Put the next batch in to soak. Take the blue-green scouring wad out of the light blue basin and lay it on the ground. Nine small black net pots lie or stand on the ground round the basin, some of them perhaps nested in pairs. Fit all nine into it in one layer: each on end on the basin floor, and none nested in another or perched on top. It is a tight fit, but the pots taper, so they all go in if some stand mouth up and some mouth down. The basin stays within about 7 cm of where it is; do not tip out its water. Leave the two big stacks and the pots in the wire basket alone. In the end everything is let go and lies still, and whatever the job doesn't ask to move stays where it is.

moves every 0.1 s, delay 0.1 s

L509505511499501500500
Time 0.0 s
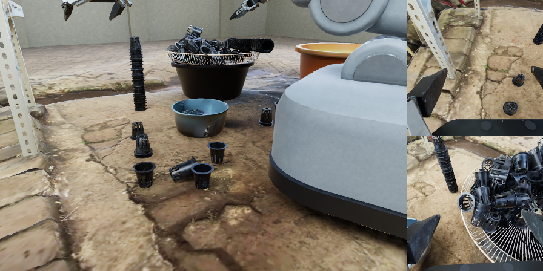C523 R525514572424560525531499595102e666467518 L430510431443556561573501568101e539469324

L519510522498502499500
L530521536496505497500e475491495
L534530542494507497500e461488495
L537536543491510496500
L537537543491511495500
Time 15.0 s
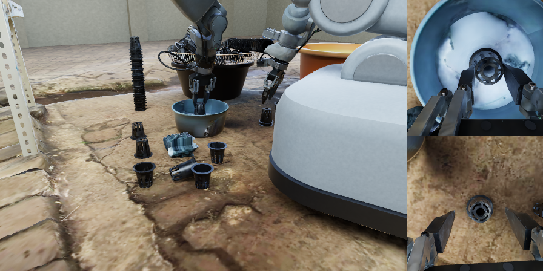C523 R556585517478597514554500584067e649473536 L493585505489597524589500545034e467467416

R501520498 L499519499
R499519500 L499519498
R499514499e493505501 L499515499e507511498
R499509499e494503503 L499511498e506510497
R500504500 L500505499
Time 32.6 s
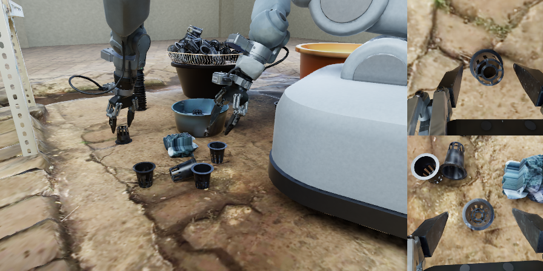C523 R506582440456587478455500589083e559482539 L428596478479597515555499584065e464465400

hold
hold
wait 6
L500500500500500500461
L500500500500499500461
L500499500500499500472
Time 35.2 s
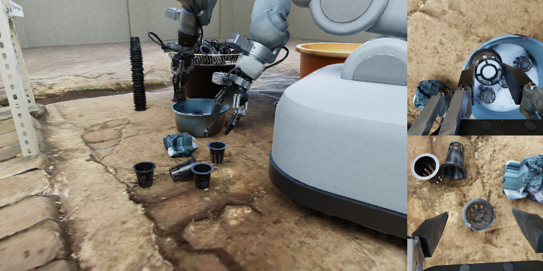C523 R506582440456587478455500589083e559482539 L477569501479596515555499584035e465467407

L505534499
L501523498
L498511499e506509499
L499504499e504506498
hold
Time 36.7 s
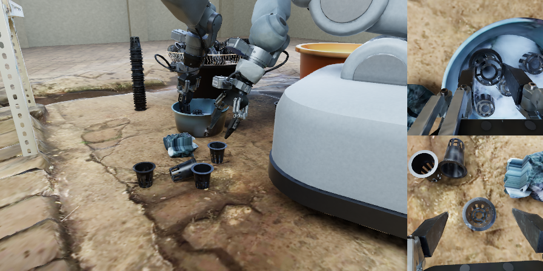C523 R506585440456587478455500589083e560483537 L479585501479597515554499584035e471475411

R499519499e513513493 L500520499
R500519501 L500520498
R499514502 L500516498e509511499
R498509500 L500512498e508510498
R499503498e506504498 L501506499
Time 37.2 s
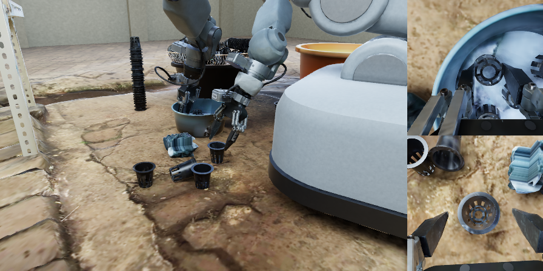C523 R505593440456587478455500590083e563487534 L479593501479597514555500584035e475479412

Re506503500
hold
hold
hold
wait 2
L500500500500500500514
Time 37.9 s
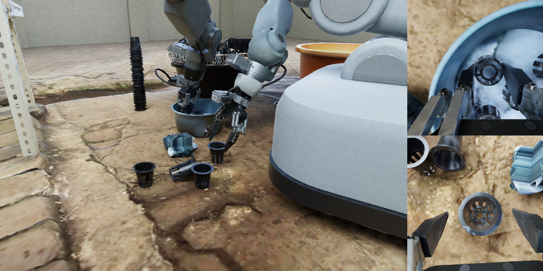C523 R505594439456587478455500589083e564488534 L479594501479597514554499584035e475480411

L500499500500500500510
L500484500500500500507
L500468499
Re507503500 L496460487501502501500
Re508504500 L494461471502503502500
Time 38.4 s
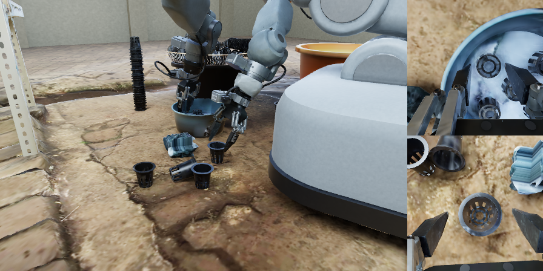C523 R505594439456587478455500589083e564488534 L479587499478597514554500584044e473477407

R501501500499500500463 L491472452502504502500e490487441
R500500500500500500463 L492480444502506502500e496486433
R499499502501500500473 L494490436502506502540
R499499500500500500491 L494493438503506502540
R498484502499499500492 L494498435502507502528
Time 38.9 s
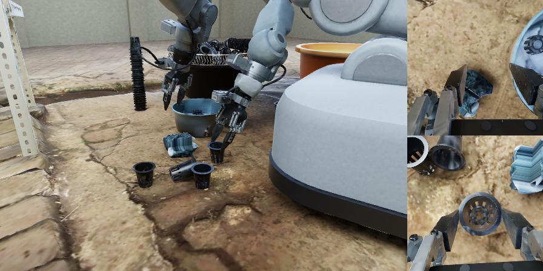C523 R505594440456587478455500589055e566488535 L471576473474595520561500579064e469468378

R498470506500499500492 L492500435502507502510e516474435
R488458522500497501492e502477529 L493504434502506502500e521473438
R483454533499494501490 L492506434502505502500
R476458548500493501490 L491507434502505502500
R476462549500492501490 L490509433502505502500
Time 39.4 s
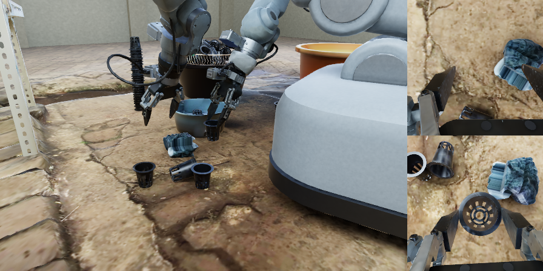C523 R502578450458587475449501586055e567478546 L464577440472592528570499571083e476453348

R475470554500492501490 L490511437501504501500
R474475556500492501490e497445530 L489512441500502501500
R474489560502493501490e496452522 L491510456e514488483
R473499561502493501490 L495508468e511493489
R480518549502495500490 L497504486
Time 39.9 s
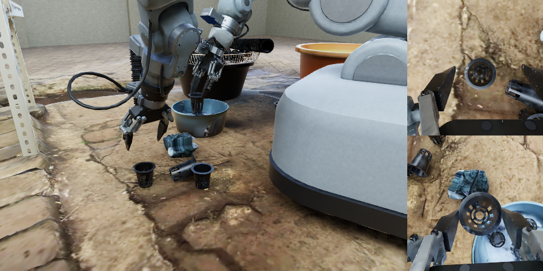C523 R490567477462586467437501577055e566455561 L459581413472591532574499567083e483441334

R484530538502497501490 L497501495
R494531519
R498526509
R500514500
R501505499
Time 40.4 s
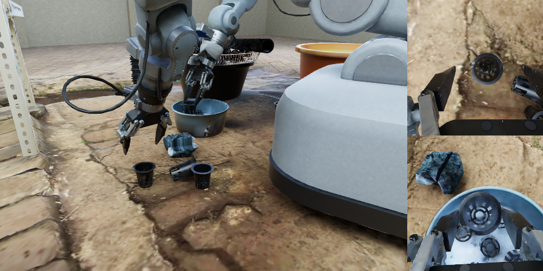C523 R485578490462587467434499575055e565454561 L459582411472591531574500567083e484440333

hold
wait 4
R498507498 L501508499
R497514497 L502515499
R498518499 L503520499
R500519501 L501520499
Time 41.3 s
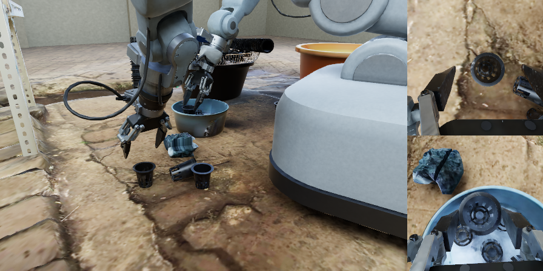C523 R484582488462586467433500575055e563456559 L459585411472591532574500567083e484442335

R500519502 L500520499
R500518501 L500519500
R500514502 L501515500
R501510502 L500510499
R501505502 L501505500
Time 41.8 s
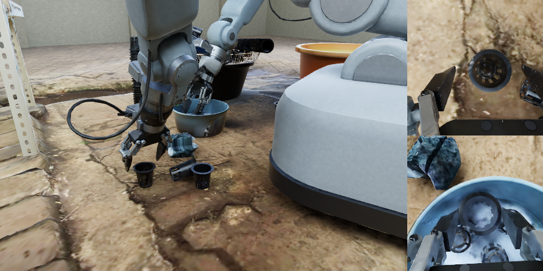C523 R484590489462587467433500575055e561461556 L458594411472591532574500567083e482448338

L501502500
L502501501
hold
hold
hold
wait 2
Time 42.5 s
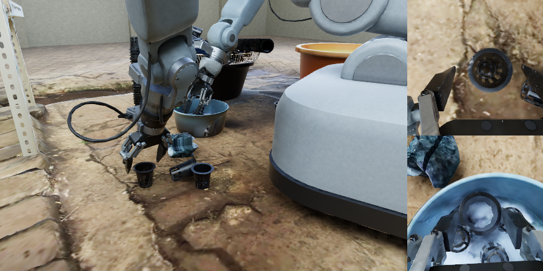C523 R484591489463587467433500575055e561461556 L459594411472591531574500567083e482449338

hold
R500500500500500500514 L500500500500501500463
R500499500500500500507 L500499500500501500463
R502485501 L500499500500500500473
R505472503500502499500 L499499500500500500491
R519461514500509500500 L500484502500501500492
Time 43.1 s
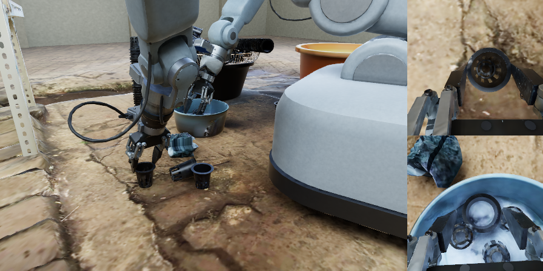C523 R485588489463587467434500575062e564459558 L459594411472591532574500567055e482448338

R534458520500514500500 L501469505500502500492
R549464523500518499500 L507460524501505501492
R549466521499521499500e569490518 L515458543501509500490
R554472522499523498500e572493511 L521463556502513500490
R554476523499525499500 L519469560502515501490
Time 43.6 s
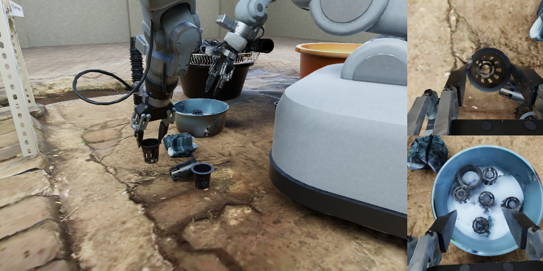C523 R505571504456588483461499592062e590451568 L463579421475591533581500559054e482443336

R555480523499527499523 L523477562501516500490
R556483525499528498523 L522479564502517500490e492523517
R556486525498528498515 L522484563502518500490e491526521
R555488527499529499500e552485491 L523488561501518499490
R557493529499529498500e547484489 L523490562501519500490
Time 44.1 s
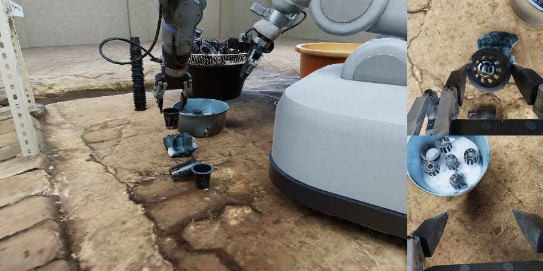C523 R533562519454589506512499599083e619444568 L476570451487591540595500532054e478452345

R558497528498528498500 L519491562501519501490
R557503531499526498500 L521495560500519500490
R557508530499525498500 L520497560500519500490
R555519530500523498500 L519501559500517501490
R553529530500521498500 L518503559501516501490e480504565
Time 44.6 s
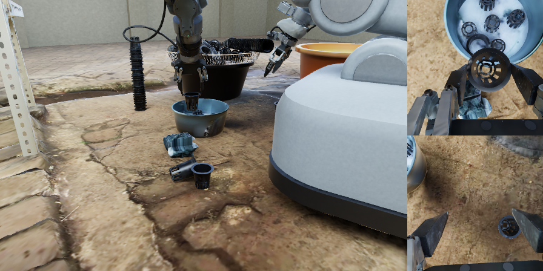C523 R562563534464590525558501581083e636436564 L489567482502591542600499497054e469462369

R541537522500516498500 L519508558500515500490e482499569
R529540517500512498500 L515511557499514502490
R513532507500506499500e496522497 L514518552500511502490
R506523505e499517496 L513523545500509501490
R501512502 L506525527499505500490e502498544
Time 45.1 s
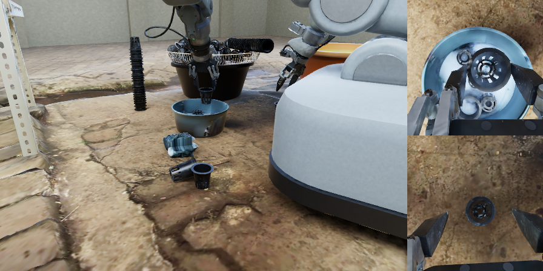C523 R577580542472591531575500567083e635441563 L501572512513590541596500471054e464465401

R500503502 L499522514e501494530
L493514503
L497505500
hold
hold
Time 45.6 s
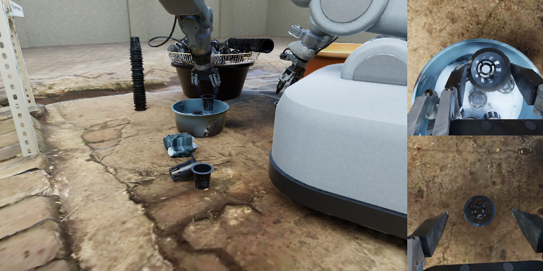C523 R577582543472591532575500567083e635444563 L502579517514591540595499469054e465465413

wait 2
R499508501 L501507502
R498515501 L503514502
R498519501 L504519499
R499520502 L502519498e503500512
R500520502 L501519499e502498514
R500519501 L497518499
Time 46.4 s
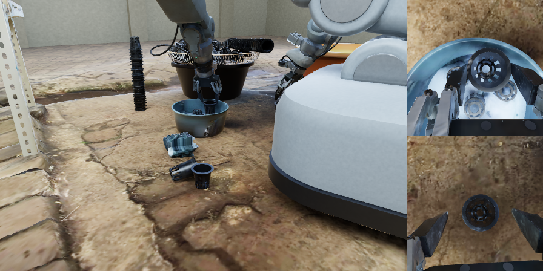C523 R576589543472591531575500566083e632449562 L503586518514590541595499469054e467467416

R500514501 L497514498
R500509501 L500510498
R500504501e503503497 L502505499
Re504502498 L502502499
hold
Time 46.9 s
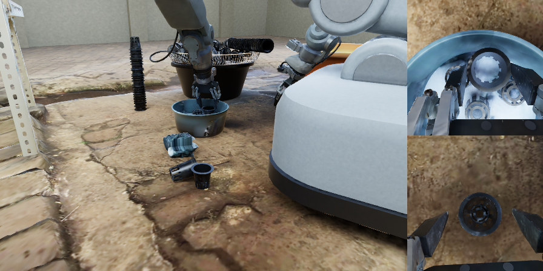C523 R576594543472591532575500566083e631453561 L502590518513591540595500469054e468468418

hold
hold
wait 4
R500500500500500500463 L500500500500500500514
R500500500500500500463 L500500500500500500507
R500499499500500500474 L500489497
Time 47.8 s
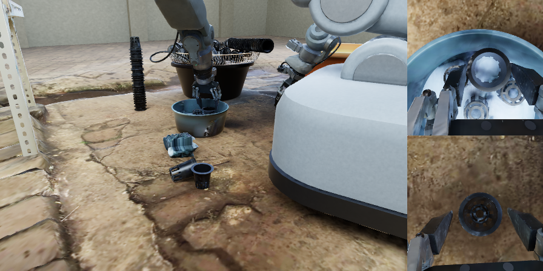C523 R576594543472591532575500566064e632453561 L503590517514591540595499469059e468468417

R500499499500500500492 L499479493500499500500
R500480499499500500494 L496475474499494501500
R499461500499500500494 L497477455498490501500e485483461
R491444498500500501494 L502483441497488500500e488485454
R485437493500500501504 L503485439497486500500
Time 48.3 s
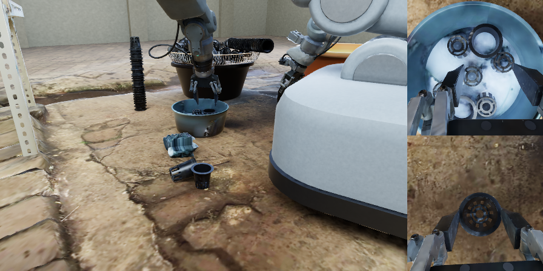C523 R577584544473591532575499566053e635446562 L500582504508592539598500480061e463463405

R474438488 L503490437495483499500
R465441486 L504492437495482499500
R451453481 L503492439496481499523e505493454
R443464479 L503494437495480498523e506490456
R434481475499498503500e475544502 L502496437495480498516
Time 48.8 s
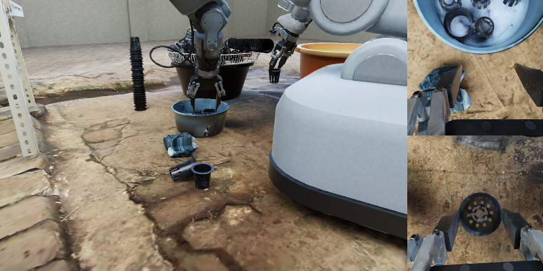C523 R562558539474591532575498566053e637437563 L498578471495595531599500514074e464460379

R434493477499497502500e467553499 L501498437495479498500
R438506478499496501500 L500499437495480497500
R437512481500494501500 L499499438496480497500
R439518482500493501500 L498500437496481498500
R440520483501493501500 L500502436496483498500e524482455
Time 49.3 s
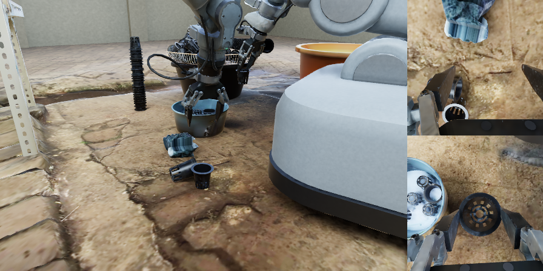C523 R530558527470591528569500572053e617461562 L496578439489597521587499550083e470454356

R442523484501493500500 L500504438496486498500e524481458
R442525484500493500500e457534481 L499506441497488497500
R443527485501494500500e459531478 L498508457499493498500
R445528484501494500500 L497510467499497500500
R448525485500495500500 L499506483
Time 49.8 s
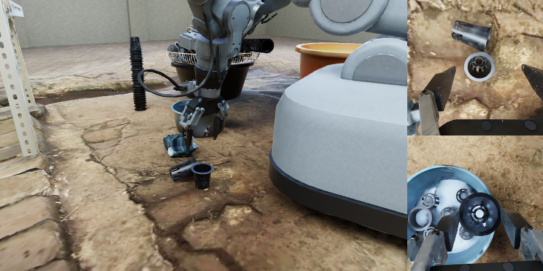C523 R500570516466591524558500581053e595478554 L495581412489598514575499566083e479445339

R452522490501497500500 L500502492
R464515493
R475509495e482510484
R488504500e493506491
R497502499
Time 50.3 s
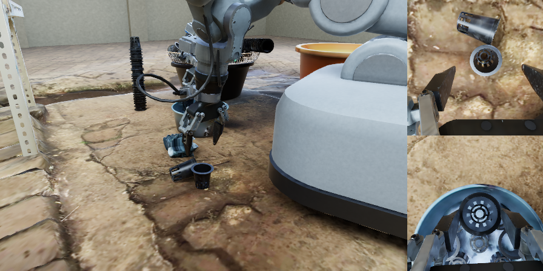C523 R481578511465591523555500584053e579485545 L495582409489598514575499566083e480444338

hold
hold
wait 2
R498509500 L500508501
R497518501 L500516501
R499524501 L500520501
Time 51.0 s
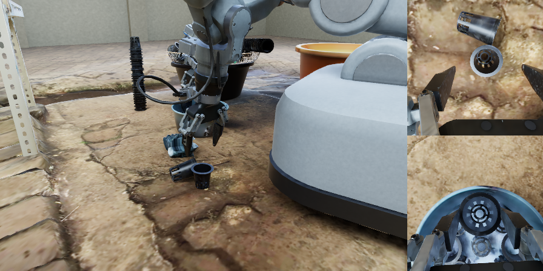C523 R480581511465591523555500584053e578486544 L495584409488598514575499567083e480445339

R500525501 L500520499
R501520501 L500520499
R501514501 L499519499
R500507500 L499514500
R500502499 L499510500
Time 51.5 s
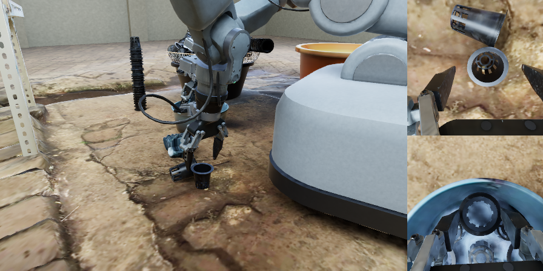C523 R480590512465591523555500584053e577488541 L495593409489598514575499567083e479451343

L500505500
L500502500
hold
hold
R500500499500500500514 L501501500500500500462
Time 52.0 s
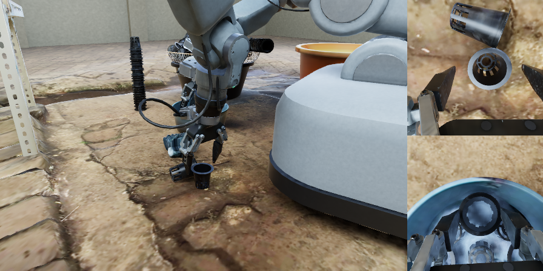C523 R480590512465591523555500584053e577488541 L494594409488598513575500567083e478452344

R499499499500500500508 L501500501500500500462
R504489499500500500505 L500499500500500500473
R508479501 L499499500500500500491
R526475505499500499500 L499484500500500500493
R541474507498500498500 L500469500500500500493
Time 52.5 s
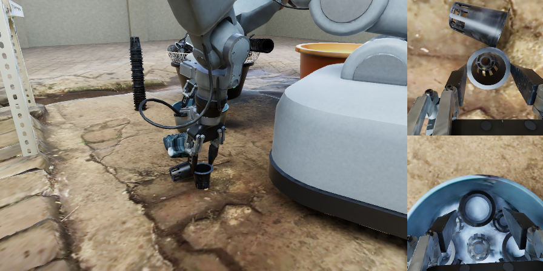C523 R484585512466591523555500583061e581486543 L495594409489598513575500566054e478451344

R554477506498499497500 L500463507500499500493
R556479503497499497500e549486518 L501463514
R559483504497499496500e551485515 L502464535501498500490
R559484505497500496500 L505465550501497500490
R559486506497500496500 L507469565503497500490e490528524
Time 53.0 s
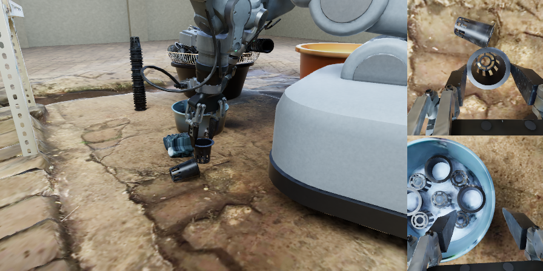C523 R512576516471594520555499584061e602478553 L496577416489599511572501569054e478447342

R560488505497500497500 L506474565502496501490e490536531
R561491505497500497500 L508480567502495500490
R562493505497499496500 L507483567502495500490
R556497506498499496500 L503487566501494501490
R552501506498500497500e536472500 L503490566501494501490
